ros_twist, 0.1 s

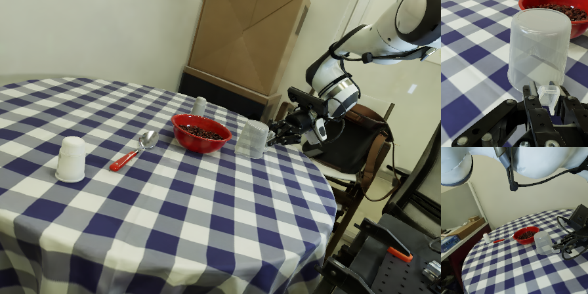R 541 -259 37, 17 89 -42, 98 -18 0, 21. Camera 187 495 306, 51 -77 -37, -73 -62 29

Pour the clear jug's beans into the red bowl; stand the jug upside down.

twist: {linear: {x: 0.000, y: 0.000, z: 0.000}, angular: {x: 0.00, y: 0.00, z: 0.00}}
gripper: {position: 0.050}
